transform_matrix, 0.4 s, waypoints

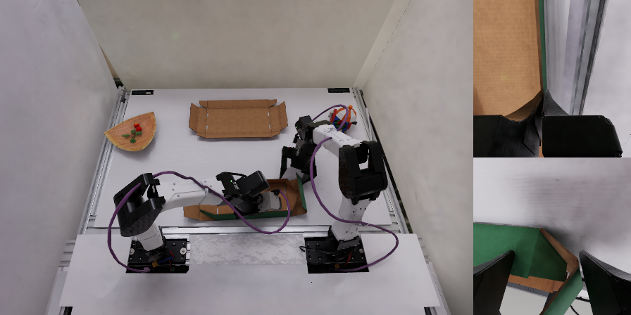R 264 -179 25, -12 28 -95, -20 -95 -25, 84. L 119 -5 32, -1 -39 -92, -100 -6 3, 2. Camera -181 18 937, 51 1 -86, 0 -100 -1
right matrix: 0.973 -0.196 -0.120 0.264 -0.156 -0.948 0.278 -0.179 -0.169 -0.252 -0.953 0.025; gripper: 0.084
left matrix: 0.063 -0.998 -0.006 0.119 -0.921 -0.055 -0.386 -0.005 0.384 0.030 -0.923 0.032; gripper: 0.002

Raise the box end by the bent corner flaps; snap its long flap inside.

right matrix: 0.976 -0.210 -0.056 0.275 -0.203 -0.973 0.109 -0.162 -0.077 -0.095 -0.992 0.038; gripper: 0.085
left matrix: 0.063 -0.998 0.006 0.121 -0.922 -0.060 -0.383 -0.005 0.383 0.018 -0.924 0.032; gripper: 0.000
